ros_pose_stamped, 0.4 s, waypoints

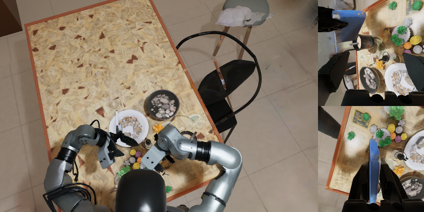R 223 -36 209, -12 13 -98, 72 69 1, 12. L 251 82 204, -11 -74 -66, -20 67 -72, 81. Camera -2 -27 1080, 44 0 -90, -1 -100 0
right_pose: {position: {x: 0.2229, y: -0.0357, z: 0.2089}, orientation: {x: -0.390, y: -0.917, z: -0.039, w: 0.080}}
right_gripper: {position: 0.0123}
left_pose: {position: {x: 0.2514, y: 0.0817, z: 0.2036}, orientation: {x: 0.067, y: -0.909, z: 0.401, w: 0.092}}
left_gripper: {position: 0.0810}

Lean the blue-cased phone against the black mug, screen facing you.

right_pose: {position: {x: 0.2286, y: -0.1051, z: 0.1485}, orientation: {x: -0.589, y: -0.798, z: 0.117, w: 0.048}}
right_gripper: {position: 0.0000}
left_pose: {position: {x: 0.2515, y: 0.0816, z: 0.2042}, orientation: {x: 0.067, y: -0.909, z: 0.400, w: 0.091}}
left_gripper: {position: 0.0818}
